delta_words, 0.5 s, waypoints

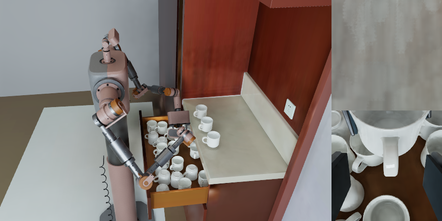R 91 1179 1429, 3 72 69, 99 5 -10, 44. L 98 1235 1518, 9 73 -67, 99 3 16, 77. Camera 1440, 0 56 83, 100 0 0

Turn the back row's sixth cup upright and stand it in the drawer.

R right 1 down 18 away 7 tipnear 3 ccw 1 close 7 L left 2 down 2 tipaway 0 close 31
